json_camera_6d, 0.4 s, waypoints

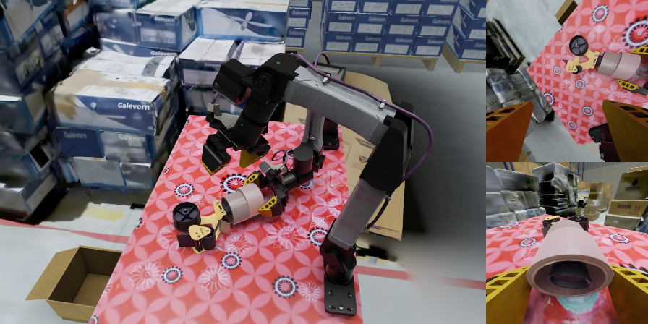R 32 107 1037, -88 42 -24, -46 -57 69, 90. L -33 9 789, -42 73 54, 67 -15 73, 92. Camera 788, 0 -77 -64
{"right": {"position": [0.032, 0.107, 1.037], "rotation": [-0.149, -0.710, -0.688, -0.455, -0.568, 0.685], "gripper": 0.090}, "left": {"position": [-0.033, 0.009, 0.789], "rotation": [-0.615, -0.665, 0.423, 0.668, -0.154, 0.728], "gripper": 0.092}}

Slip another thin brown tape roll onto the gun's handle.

{"right": {"position": [0.031, 0.110, 1.039], "rotation": [-0.157, -0.699, -0.697, -0.461, -0.573, 0.678], "gripper": 0.079}, "left": {"position": [-0.033, 0.009, 0.789], "rotation": [-0.615, -0.665, 0.423, 0.668, -0.154, 0.728], "gripper": 0.093}}
